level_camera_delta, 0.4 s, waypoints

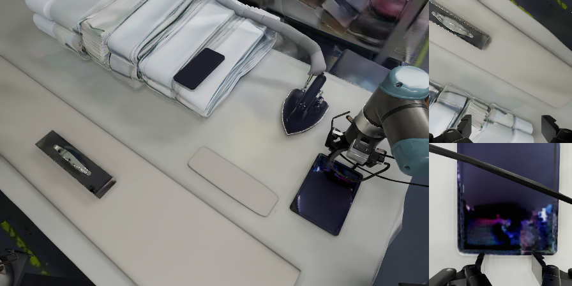R 339 671 343, 0 100 1, -83 -1 56, 62. L -609 256 404, 3 87 49, -100 -1 6, 88. Camera 686, -3 85 52, 100 4 0

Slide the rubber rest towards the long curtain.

R503499507499500500499
